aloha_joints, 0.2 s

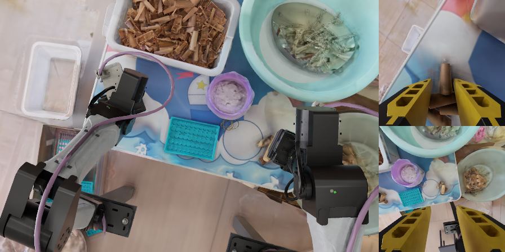R joints 17 81 85 -80 6 25, 269 -169 239, 26 -4 -97, -16 -99 -1, 44. L joints -7 93 40 -20 -18 -39, 305 241 17, 33 27 -91, 58 -82 -3, 38. Camera 196 27 963, 9 2 -100, 26 -96 0
[-0.127, 1.623, 0.705, -0.342, -0.311, -0.687, 0.40, 0.291, 1.420, 1.491, -1.403, 0.111, 0.439, 0.47]

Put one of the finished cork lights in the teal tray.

[-0.116, 1.628, 0.711, -0.326, -0.286, -0.665, 0.39, 0.303, 1.455, 1.360, -1.298, 0.116, 0.566, 0.39]
